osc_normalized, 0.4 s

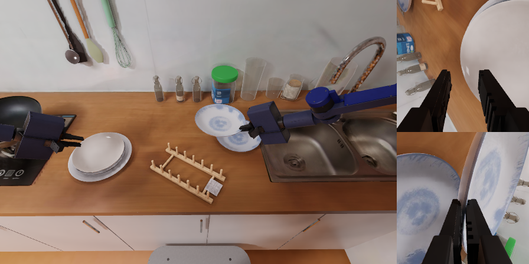R 552 -173 144, 42 65 -63, 33 54 78, 3. L 471 423 164, 40 -62 -68, -38 56 -73, 20. Base. Head 0 47. Camera 46 -2 672, 68 0 -73, 0 -100 0

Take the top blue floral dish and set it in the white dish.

[-0.133, 0.565, 0.001, -0.017, -0.011, 0.035, 1.00, 0.091, -0.623, 0.040, -0.049, -0.052, -0.005, 0.50, 0.000, 0.000, 0.000, 0.000, 0.000]
